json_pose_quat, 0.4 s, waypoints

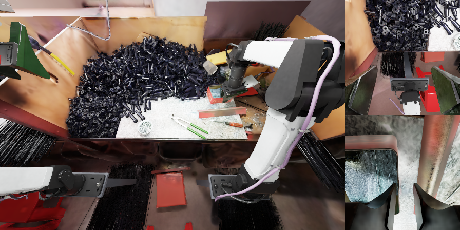R 399 -335 48, -5 -24 -97, -99 -11 8, 27. L 272 348 309, 46 -3 -89, -2 -100 2, 87. Camera 20 -63 505, 52 1 -86, 1 -100 -1
{"right": {"position": [0.399, -0.335, 0.048], "rotation": [0.108, 0.743, -0.658, 0.060], "gripper": 0.027}, "left": {"position": [0.272, 0.348, 0.309], "rotation": [0.013, 0.971, -0.005, 0.239], "gripper": 0.087}}

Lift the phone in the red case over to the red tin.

{"right": {"position": [0.436, -0.382, 0.117], "rotation": [0.071, 0.729, -0.663, 0.154], "gripper": 0.047}}
